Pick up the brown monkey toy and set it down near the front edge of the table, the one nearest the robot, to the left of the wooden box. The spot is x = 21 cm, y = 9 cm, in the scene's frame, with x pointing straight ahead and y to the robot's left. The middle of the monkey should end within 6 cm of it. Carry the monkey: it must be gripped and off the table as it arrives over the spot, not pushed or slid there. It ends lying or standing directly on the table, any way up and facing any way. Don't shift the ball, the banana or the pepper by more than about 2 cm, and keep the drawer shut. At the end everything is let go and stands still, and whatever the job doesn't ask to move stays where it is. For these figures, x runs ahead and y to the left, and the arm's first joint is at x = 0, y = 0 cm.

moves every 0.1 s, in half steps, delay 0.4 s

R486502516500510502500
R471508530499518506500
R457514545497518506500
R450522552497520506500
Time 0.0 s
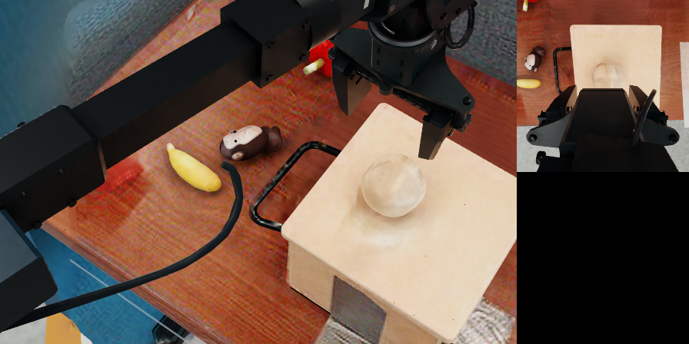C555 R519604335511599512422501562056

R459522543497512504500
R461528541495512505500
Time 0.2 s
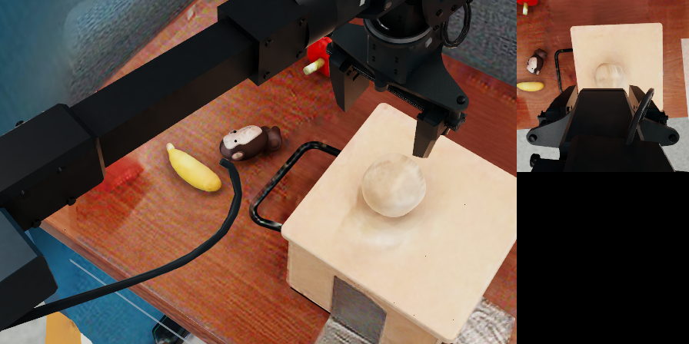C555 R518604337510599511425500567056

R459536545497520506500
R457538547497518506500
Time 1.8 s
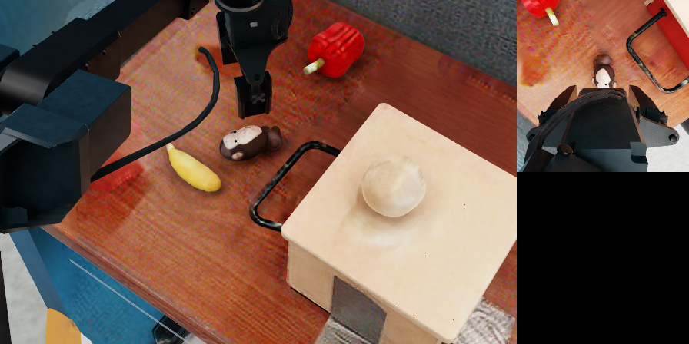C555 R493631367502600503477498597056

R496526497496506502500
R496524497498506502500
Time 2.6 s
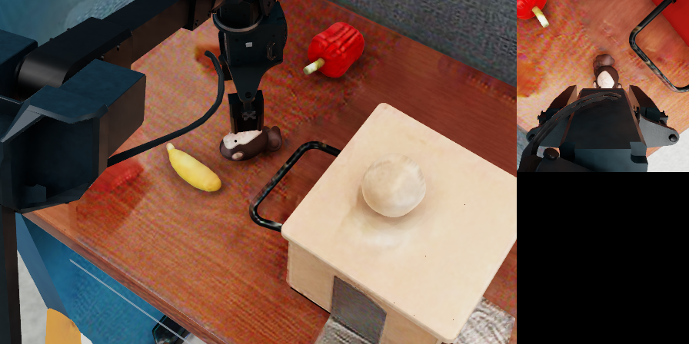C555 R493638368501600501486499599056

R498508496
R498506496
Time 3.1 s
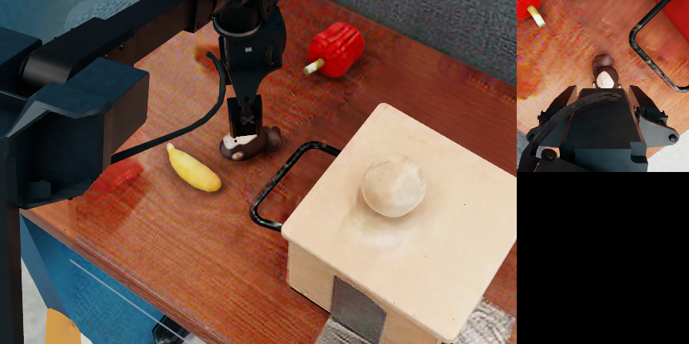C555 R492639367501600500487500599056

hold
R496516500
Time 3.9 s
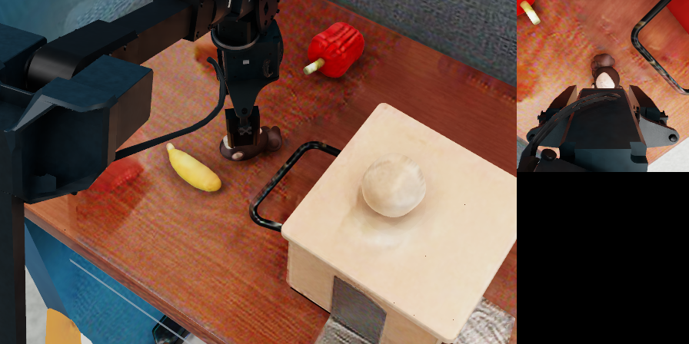C555 R492644368501600500487500599056

R498524498
R498514500500502500495
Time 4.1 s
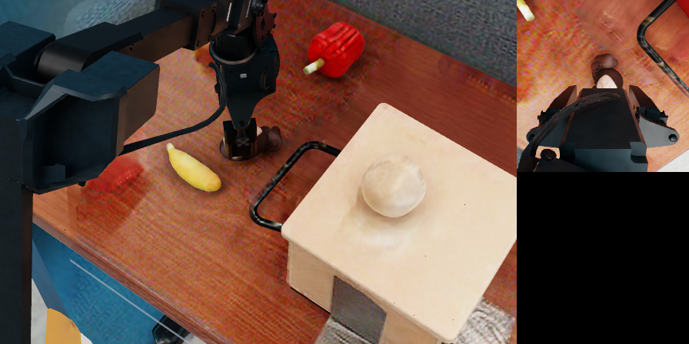C555 R491648368501600500487500599056

R500508500500502500495
R500502500502500500490
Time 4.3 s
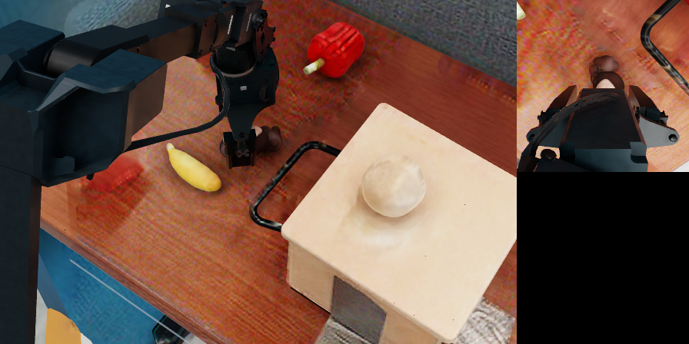C555 R491652368501600500487500599056

R498502500500500500490
R498500500500500500490
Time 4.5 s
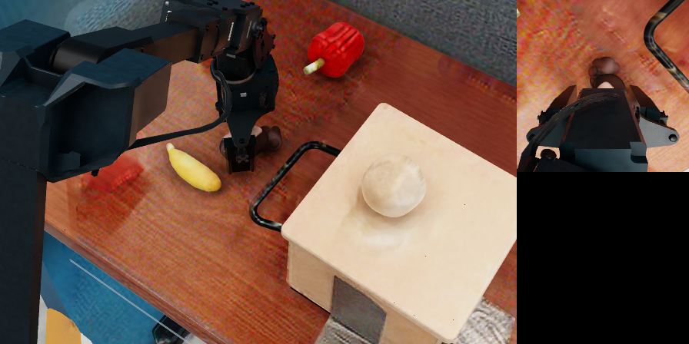C555 R491654368501600500487500599056

R500498500500500500490
R500496502502500500490
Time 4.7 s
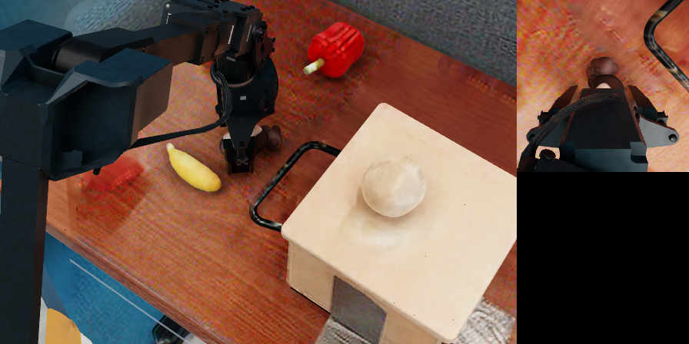C555 R491655368501600500488500599051

R500498502500500500490
R498500502500500500490
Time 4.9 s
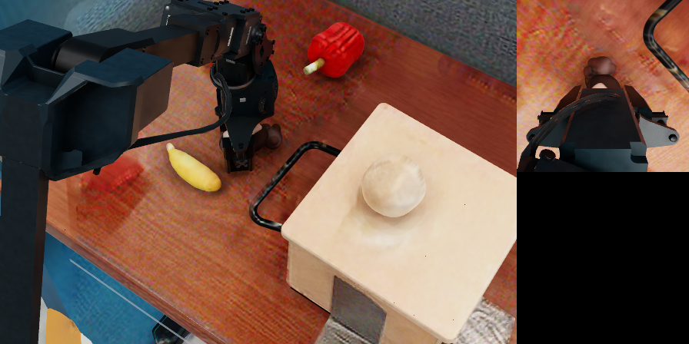C555 R491655367501600500488500599043

R500498500500500500495
R500500498500500500495
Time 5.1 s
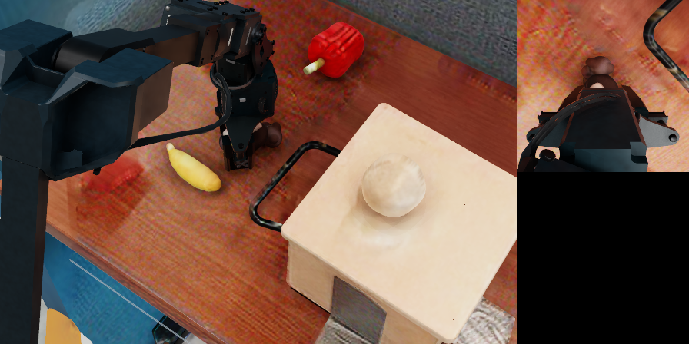C555 R491655367501600500488500599038

R500488500500500500495
R500476500500500500505
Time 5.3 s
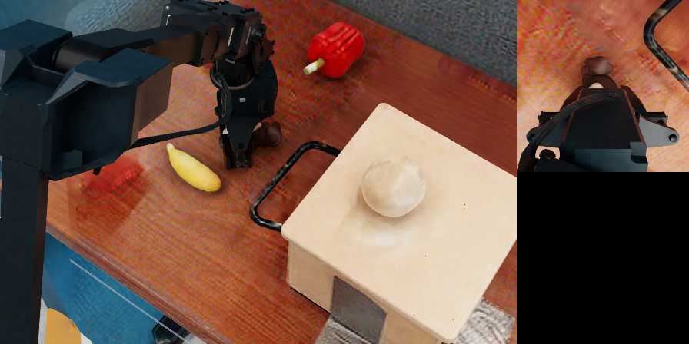C555 R491655367501600500488500599037

R498454496
R495434491
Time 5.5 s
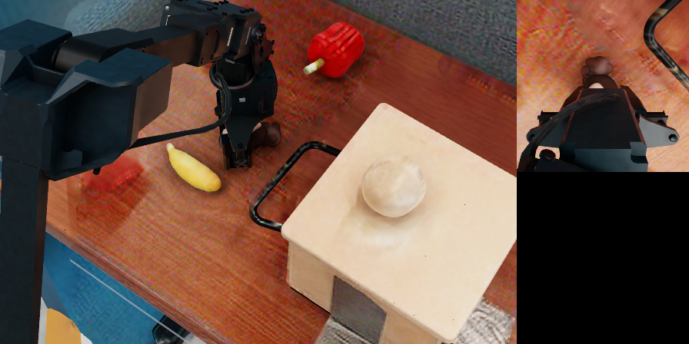C555 R491655367501600500488500599037

R497436490
R495448489
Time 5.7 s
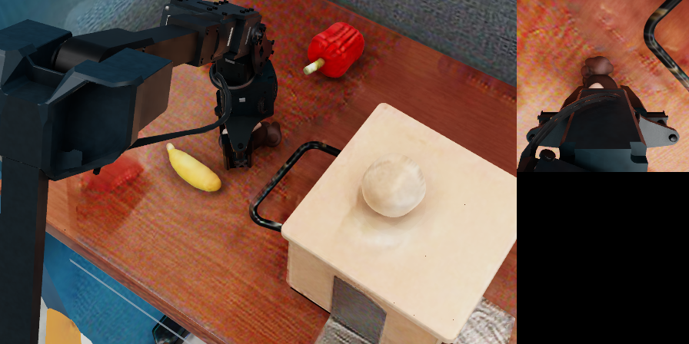C555 R491655367501600500488500599037

R497470492
R497486494
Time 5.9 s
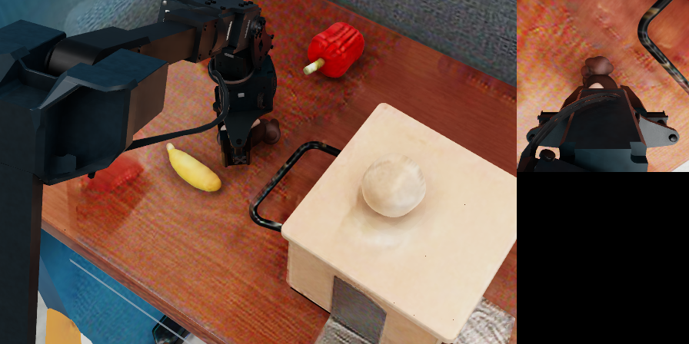C555 R490651367500600499488501599037

R500494496
R500494496
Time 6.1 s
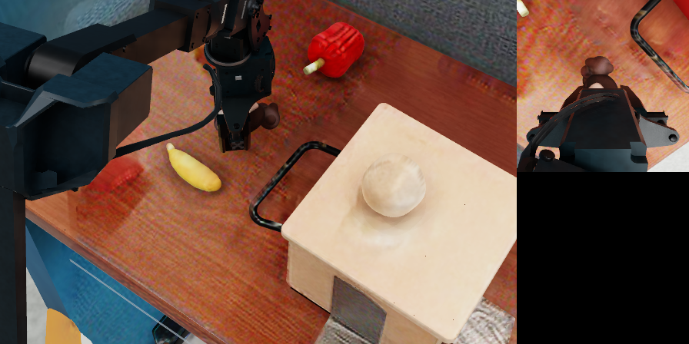C555 R490645366501600500488500599037

R500494496
R500494496
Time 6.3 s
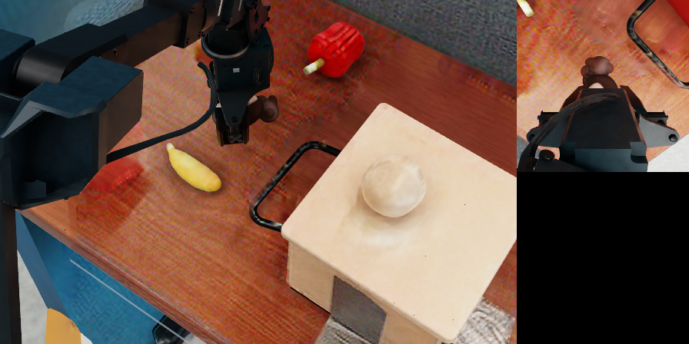C555 R490643366501600501488499599037

R500498498
hold
hold
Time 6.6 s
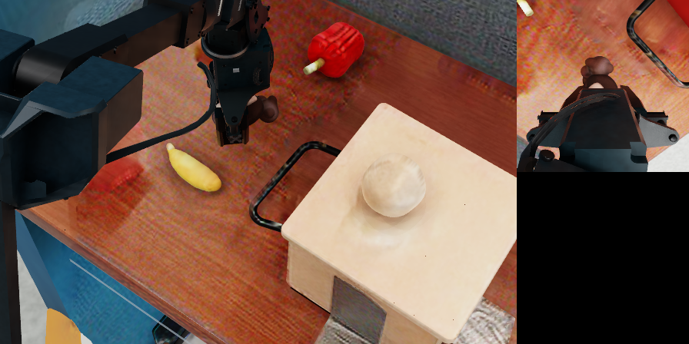C555 R490643366501600501488499599037

hold
hold
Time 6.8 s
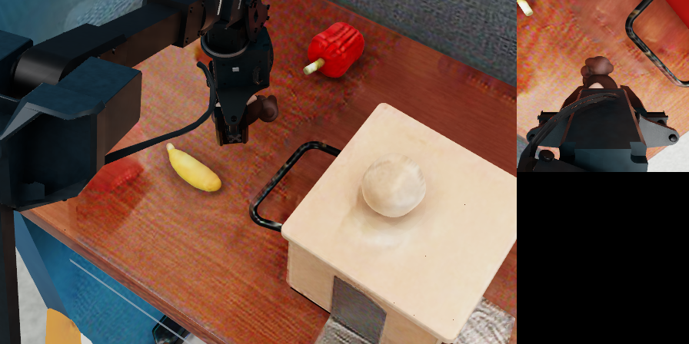C555 R490643366501600501488499599037

R492498485
R486496471
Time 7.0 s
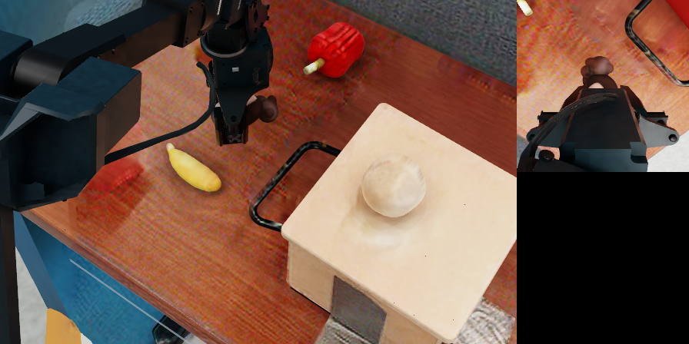C555 R490643366501600501488499599037

R478496454
R473494443
R482494466
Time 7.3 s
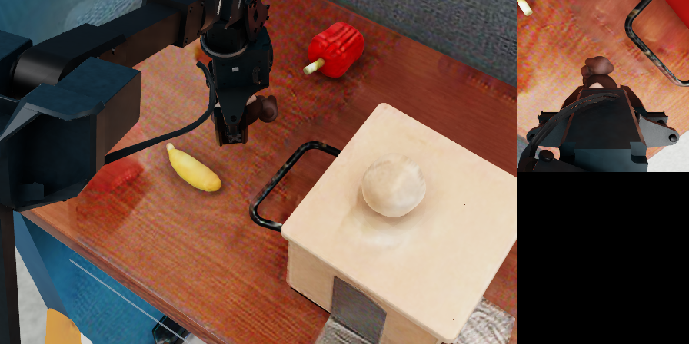C555 R489643365500600500488500599037

R482498466
R476506451504500498505
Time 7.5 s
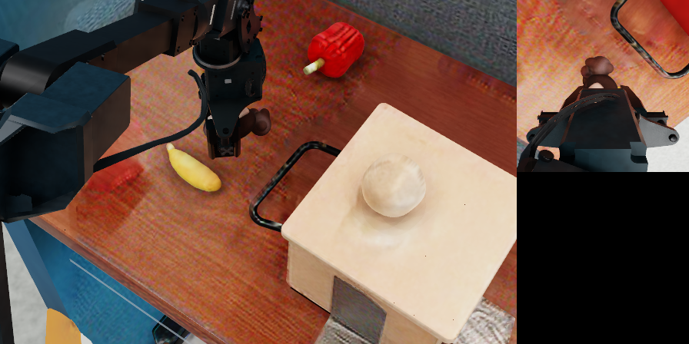C555 R487643360499600498488502599037

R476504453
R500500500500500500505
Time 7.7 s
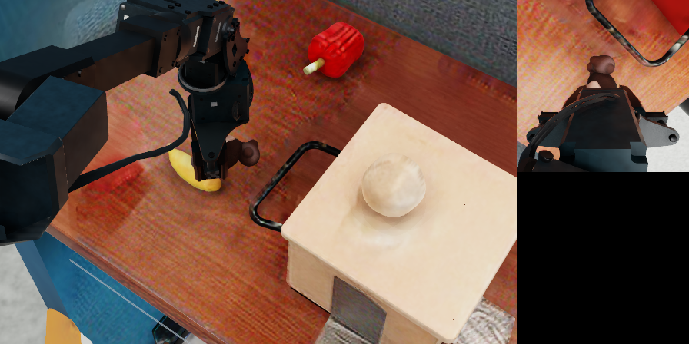C555 R485642355499600497488502599034

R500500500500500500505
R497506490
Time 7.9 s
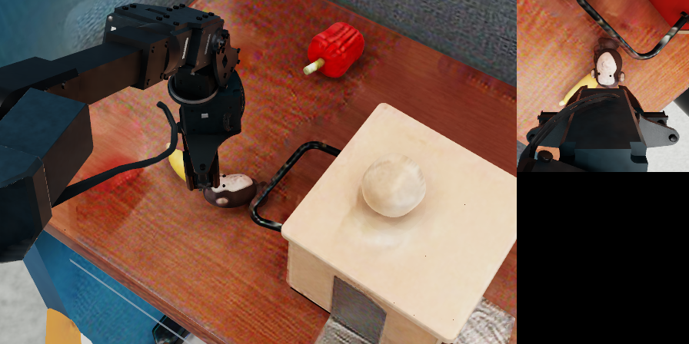C555 R483642351500600498488502599031

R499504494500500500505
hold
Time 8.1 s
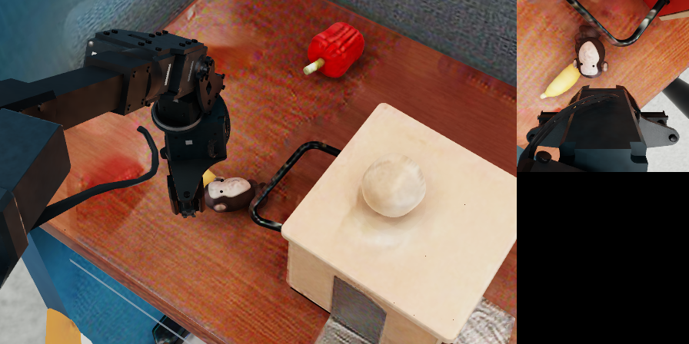C555 R481643347500600498489502599027

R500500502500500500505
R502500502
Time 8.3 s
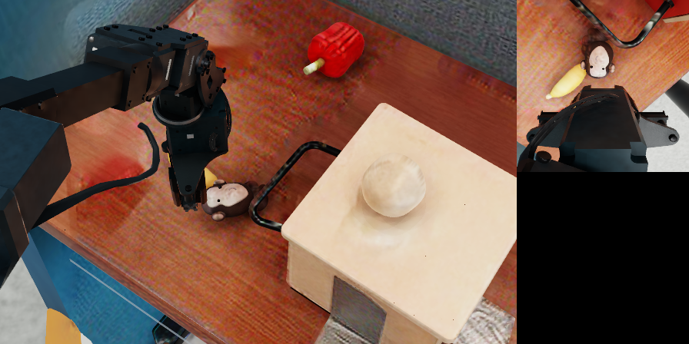C555 R481643347500600498489502599024

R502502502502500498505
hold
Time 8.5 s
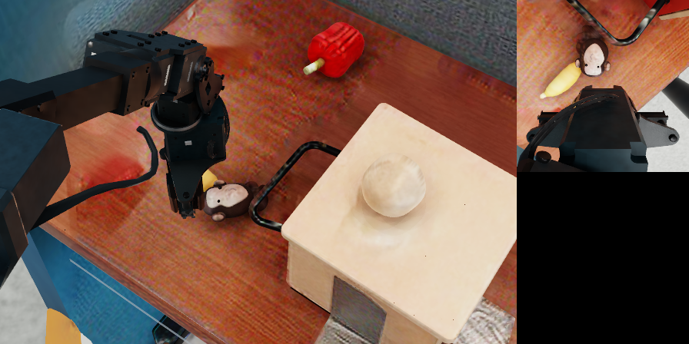C555 R481643346500600498489502599021

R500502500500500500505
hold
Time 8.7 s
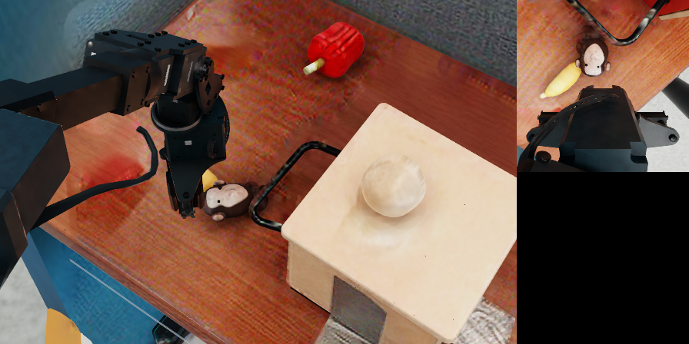C555 R481643346500600498489502599019

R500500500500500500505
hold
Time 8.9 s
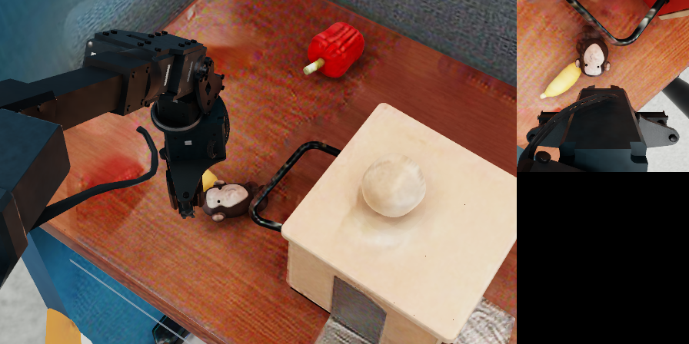C555 R481643346500600498489502599016

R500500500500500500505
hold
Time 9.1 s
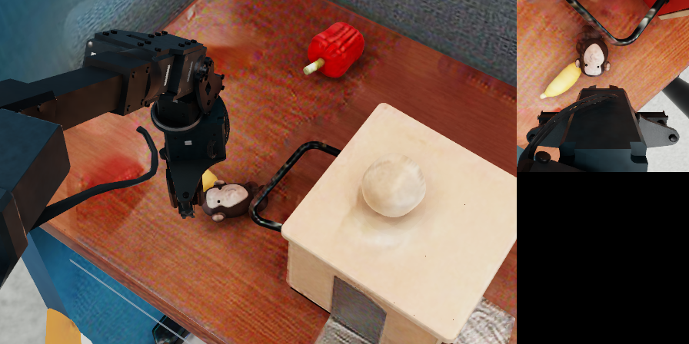C555 R481643346500600498489502599013

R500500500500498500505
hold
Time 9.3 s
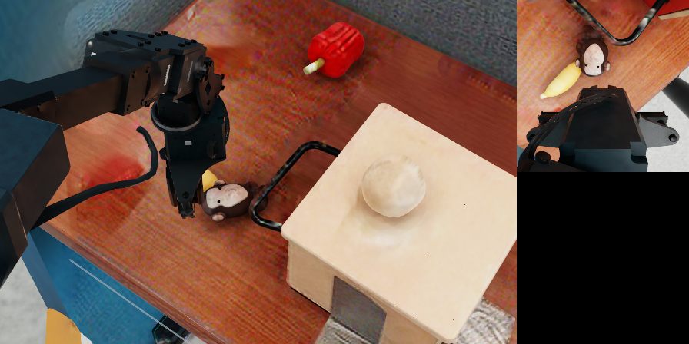C555 R481643346500600498489502599010

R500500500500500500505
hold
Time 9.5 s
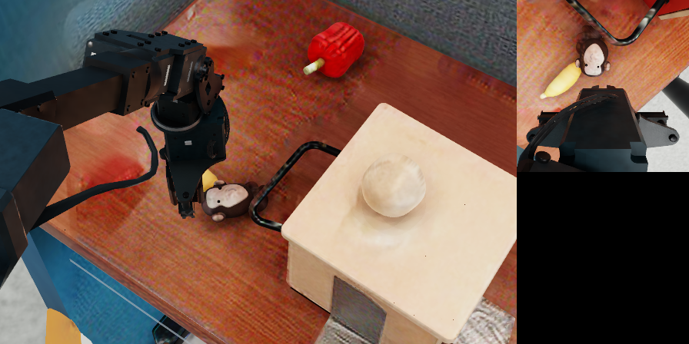C555 R481643346500600498489502599007

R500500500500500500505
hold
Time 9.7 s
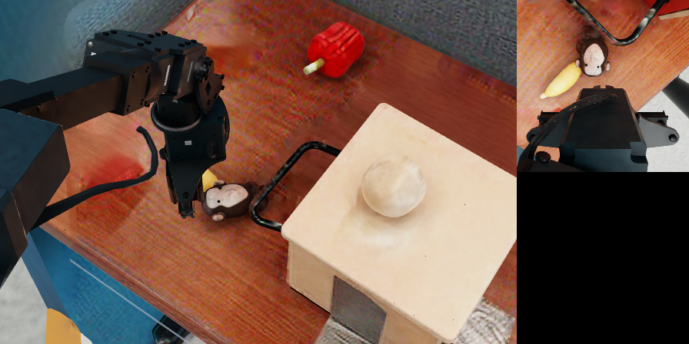C555 R481643346500600498489502599004

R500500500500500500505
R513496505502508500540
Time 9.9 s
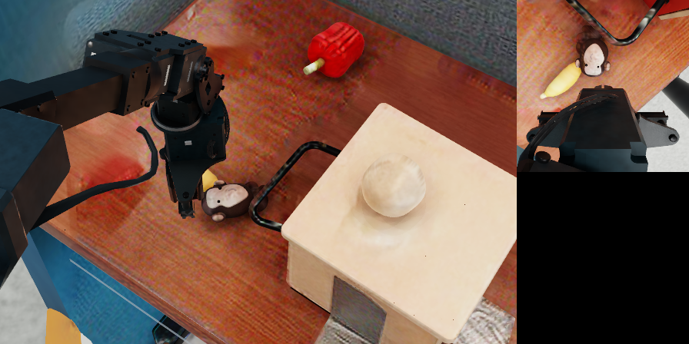C555 R481643346500600498489502599002

R524494511502518500540
R532494512502520500540
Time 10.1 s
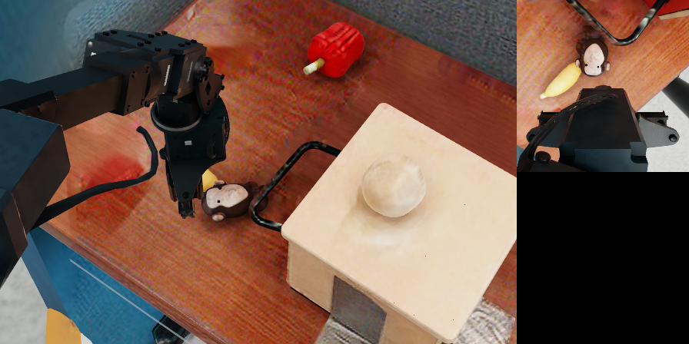C555 R481643346500600498489502599000

R534496512502518500525
R527500507500516500512
R523502505498514500500
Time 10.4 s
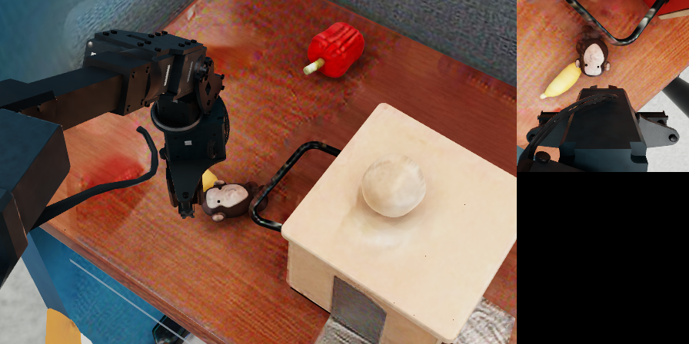C555 R481643347500600498491502600022

R516504502498510500500
R514506502498510500500
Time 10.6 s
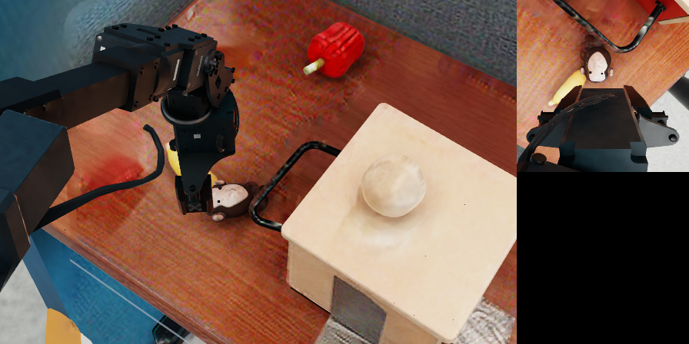C555 R483642348500600500496500600049

R516506502498510500500
R517508504498508502500
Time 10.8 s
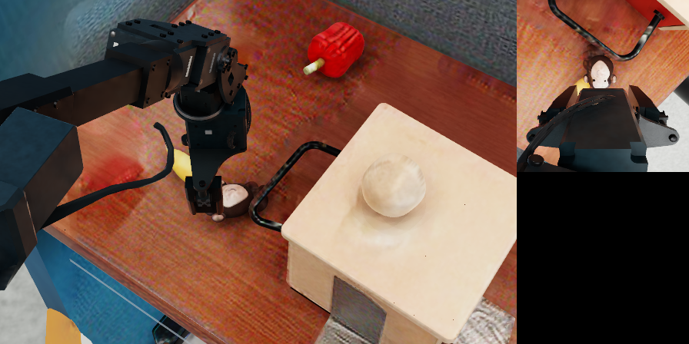C555 R486641349501600501501499600055

R517508504498508502500
R512506501498506500500
